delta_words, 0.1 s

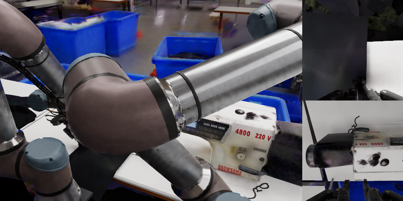R 399 294 678, 19 89 42, -90 -1 43, 27. L -308 690 901, 27 96 -13, -87 29 40, 9. Camera 713, 0 47 88, 100 0 0

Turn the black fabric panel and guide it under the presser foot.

R close 1 L down 1 near 1 tipaway 0 close 9
